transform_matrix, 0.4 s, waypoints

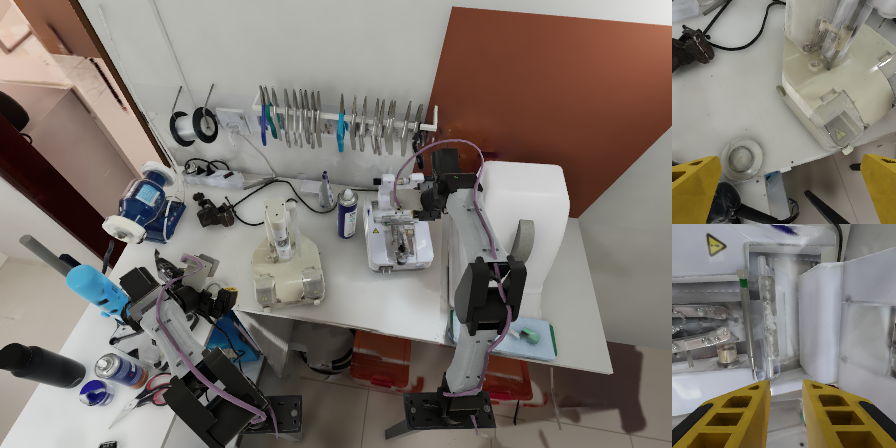R 486 -184 185, 42 22 -88, 90 3 43, 20. L 274 333 170, 66 -36 -67, -45 -89 4, 94. Camera -91 49 1000, 54 -2 -84, -2 -100 0
right matrix: -0.119 0.901 0.417 0.486 0.974 0.025 0.225 -0.184 0.192 0.433 -0.881 0.185; gripper: 0.020
left matrix: 0.609 -0.446 0.656 0.274 -0.271 -0.894 -0.356 0.333 0.745 0.039 -0.666 0.170; gripper: 0.094

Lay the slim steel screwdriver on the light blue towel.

right matrix: -0.094 0.953 0.287 0.469 0.981 0.040 0.188 -0.187 0.168 0.299 -0.939 0.155
left matrix: 0.609 -0.446 0.656 0.274 -0.270 -0.894 -0.357 0.333 0.746 0.040 -0.665 0.171
